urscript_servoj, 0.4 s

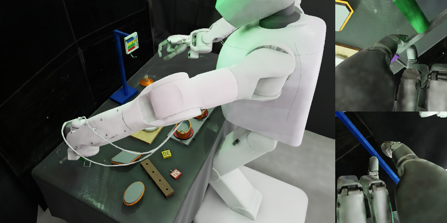R joints 75 -62 -5 111 -67 -36 -14, 483 -94 220, 34 78 -53, -94 33 -11, 19, tips -42 -82 196, -40 -107 195, -24 -79 95, -4 -81 90, 15 -87 80. L joints 106 -52 -56 52 -87 -24 31, 554 447 117, 21 3 -98, 92 -35 19, 6, tips -39 89 191, -41 103 191, -25 78 98, -4 80 93, 15 85 83. Camera -16 879 870, 32 -66 -68, -90 -43 -2
servoj([1.3013, -1.0776, -0.0930, 1.9368, -1.1638, -0.6329, -0.2406]) # right
rq_move(204) # right
set_thumb([-0.042, -0.082, 0.196]) # right
set_index([-0.040, -0.107, 0.195]) # right
set_middle([-0.024, -0.079, 0.095]) # right
set_ring([-0.004, -0.081, 0.090]) # right
set_little([0.015, -0.087, 0.080]) # right
servoj([1.8438, -0.9109, -0.9794, 0.9047, -1.5124, -0.4220, 0.5484]) # left
rq_move(239) # left
set_thumb([-0.039, 0.089, 0.191]) # left
set_index([-0.041, 0.103, 0.191]) # left
set_middle([-0.025, 0.078, 0.098]) # left
set_ring([-0.004, 0.080, 0.093]) # left
set_little([0.015, 0.085, 0.083]) # left

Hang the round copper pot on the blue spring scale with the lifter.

servoj([1.2285, -1.0620, -0.0089, 1.9236, -1.1298, -0.6900, -0.2418]) # right
rq_move(195) # right
set_thumb([-0.041, -0.083, 0.196]) # right
rq_move(255) # left
